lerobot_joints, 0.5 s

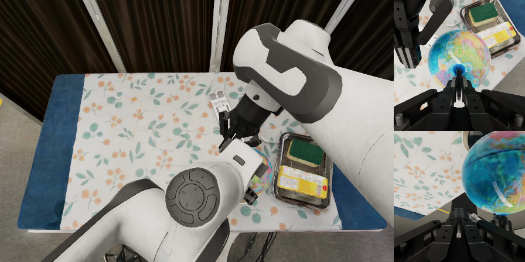R joints 56 2 -52 -127 31 98 -8, 401 -101 237, -45 46 -77, -72 -70 0, 1. L joints -16 -21 -38 -154 -27 159 -35, 316 -124 236, 28 -30 -91, -67 -74 4, 8. Camera 173 -35 845, 41 1 -91, 0 -100 -1
{"right_j1.pos": 56.4, "right_j2.pos": 1.6, "right_j3.pos": -52.3, "right_j4.pos": -126.9, "right_j5.pos": 30.9, "right_j6.pos": 97.8, "right_j7.pos": -8.1, "right_grip.pos": 2, "left_j1.pos": -15.7, "left_j2.pos": -20.6, "left_j3.pos": -37.9, "left_j4.pos": -153.6, "left_j5.pos": -27.1, "left_j6.pos": 159.4, "left_j7.pos": -34.6, "left_grip.pos": 9}

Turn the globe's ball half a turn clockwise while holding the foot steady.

{"right_j1.pos": 55.8, "right_j2.pos": 0.5, "right_j3.pos": -52.5, "right_j4.pos": -129.9, "right_j5.pos": 29.8, "right_j6.pos": 99.8, "right_j7.pos": -9.2, "right_grip.pos": 0, "left_j1.pos": -15.7, "left_j2.pos": -20.6, "left_j3.pos": -37.9, "left_j4.pos": -153.6, "left_j5.pos": -27.1, "left_j6.pos": 159.4, "left_j7.pos": -34.6, "left_grip.pos": 0}
